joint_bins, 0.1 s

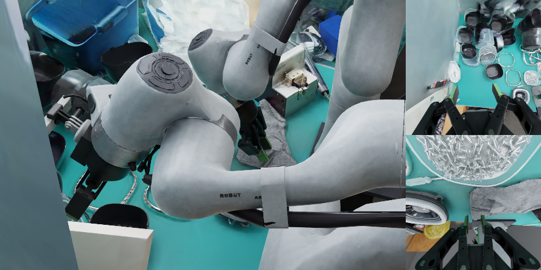R joints 12 -7 10 -168 12 133 7, 180 -182 51, -47 -3 -88, 8 -100 0, 35. L joints 4 -62 7 -161 2 126 9, 352 335 387, 47 -1 -88, 0 -100 1, 88. Camera -78 935 1222, 25 -67 -70, -94 -35 0

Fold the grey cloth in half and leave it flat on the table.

128 131 128 128 128 131 128 103 128 128 128 128 128 128 128 255
